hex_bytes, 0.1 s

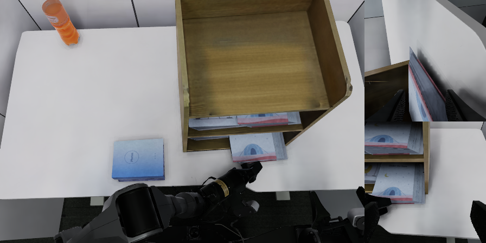R 329 698 66, -9 50 86, 100 2 10, 99. L 191 907 161, 74 47 48, -46 88 -13, 42. Camera 957, -2 95 32, 100 2 0

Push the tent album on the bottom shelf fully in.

80080080080080080000080278A82B8627E8805938
